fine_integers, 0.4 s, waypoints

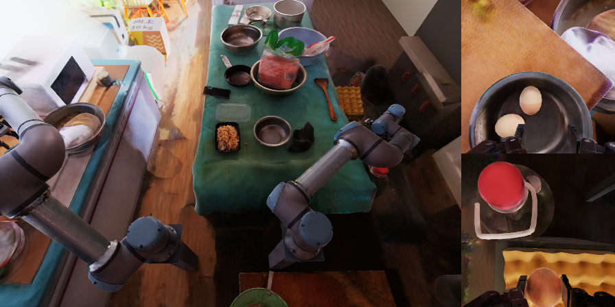R 641 -905 165, -1 1 -100, -2 100 1, 42. L 392 960 594, -1 -2 -100, 62 -79 1, 52. Camera -194 -15 1405, 53 1 -85, -1 -100 -2
64127,-90545,16512,371,-31344,-192,4204,39183,96016,59386,29557,10237,-251,5237

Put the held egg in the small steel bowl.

61842,-88469,34174,249,-31385,-1791,2496,40595,81188,65639,28181,11302,-1516,5987
